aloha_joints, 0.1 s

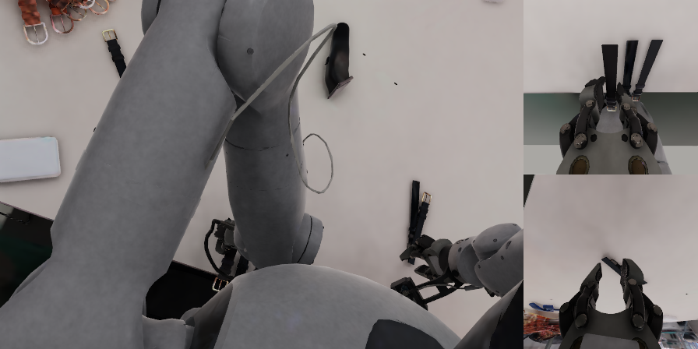R joints 43 -93 -105 -126 -55 11 -6, 254 -302 60, 0 1 -100, 63 77 1, 34. L joints 155 93 -131 -124 -116 30 26, 173 54 52, 0 1 -100, 0 -100 -1, 17. Camera 78 225 885, 26 -20 -94, 30 -91 28
[2.705, 1.619, -2.280, -2.158, -2.017, 0.521, 0.447, 0.14, 0.756, -1.626, -1.840, -2.199, -0.954, 0.199, -0.108, 0.28]

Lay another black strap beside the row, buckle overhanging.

[2.695, 1.632, -2.273, -2.157, -2.023, 0.505, 0.437, 0.00, 0.730, -1.663, -1.885, -2.187, -1.105, 0.262, -0.094, 0.28]
